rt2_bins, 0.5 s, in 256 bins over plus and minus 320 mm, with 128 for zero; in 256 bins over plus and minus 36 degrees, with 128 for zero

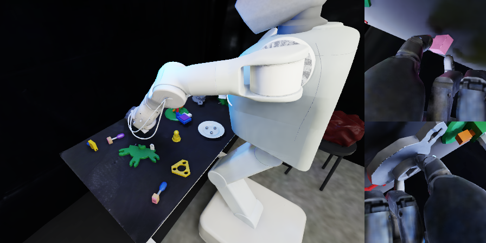R 478 -188 49, 43 44 -79, -71 70 0, 33, tips -48 -73 201, -47 -118 202, -26 -75 100, -5 -78 93, 13 -85 83. L 626 195 23, 28 -54 -79, 89 45 1, 32, tips -44 76 197, -44 117 197, -25 77 99, -4 79 94, 15 84 84. Camera -80 660 622, 51 -60 -62, -77 -64 0

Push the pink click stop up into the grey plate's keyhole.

0 128 128 128 128 128 128 255 128 128 128 128 128 128 128 128 128 128 128 128 128 128 128 129 126 126 128 128 128 170 128 128 128 128 128 128 128 128 128 128 128 128 128 128 128
